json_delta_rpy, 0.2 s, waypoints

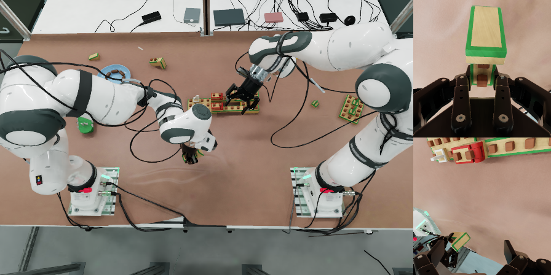R 291 -129 177, -45 52 -72, -20 -85 -49, 88. L 88 90 93, -12 24 -96, -90 -45 0, 32. Camera -268 -27 1087, 42 2 -91, 0 -100 -2

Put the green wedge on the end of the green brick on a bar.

{"right": {"position": {"x": 20.1, "y": 35.3, "z": 7.0}, "rotation": {"roll": -5.4, "pitch": 20.5, "yaw": -25.0}}, "left": {"rotation": {"roll": 0.1, "pitch": 0.0, "yaw": 0.0}, "grip": 0.00}}
